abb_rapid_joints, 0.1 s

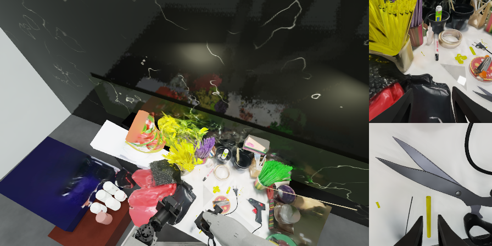R joints -1 -20 58 72 -106 3 -56, 249 -43 27, 0 -1 -100, -67 -74 0, 17. L joints -27 18 -18 -89 -1 -7 16, 343 89 183, 70 -56 -44, -63 -78 -1, 43. Torso joints -370. Base. Camera 160 60 1066, 57 0 -82, 1 -100 0
T_ROB_R: MoveAbsJ [-1.0,-20.0,57.8,72.3,-105.8,3.4,-56.4], vmax, fine, tool0;
T_ROB_R: g_MoveTo 16.5;
T_ROB_L: MoveAbsJ [-26.9,18.0,-18.3,-89.2,-0.5,-7.2,15.6], vmax, fine, tool0;
T_ROB_L: g_MoveTo 43.4;
Set_torso [-369.6];
Set_base [0.0,0.0,0.0];

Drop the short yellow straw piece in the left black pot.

T_ROB_R: MoveAbsJ [-2.6,-19.9,60.8,71.2,-108.2,4.1,-55.2], vmax, fine, tool0;
T_ROB_R: g_MoveTo 16.3;
T_ROB_L: g_MoveTo 44.5;
Set_base [-0.1,0.1,0.0];
